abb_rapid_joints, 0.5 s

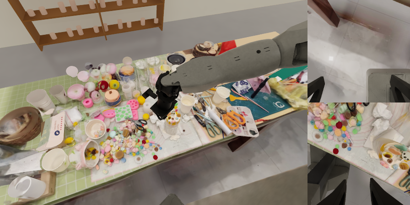R joints -79 -70 105 120 -139 -42 -60, 428 -273 270, 4 1 -100, 17 -99 0, 32. L joints -27 50 -21 -108 65 30 -32, 327 330 21, 43 0 -91, 0 -100 0, 89. Torso joints -66. Base. Head -40 54. Camera 182 5 861, 44 -40 -80, -65 -76 2
T_ROB_R: MoveAbsJ [-78.7,-70.1,105.5,119.9,-139.4,-41.6,-59.7], vmax, fine, tool0;
T_ROB_R: g_MoveTo 31.6;
T_ROB_L: MoveAbsJ [-26.5,49.9,-21.3,-108.2,64.6,30.1,-32.1], vmax, fine, tool0;
T_ROB_L: g_MoveTo 89.0;
Set_torso [-66.5];
Set_base [0.0,0.0,0.0];
Set_head [-39.9,53.6];

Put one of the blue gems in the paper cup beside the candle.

T_ROB_R: g_MoveTo 31.9;
T_ROB_L: g_MoveTo 88.9;
Set_base [20.2,13.4,0.9];
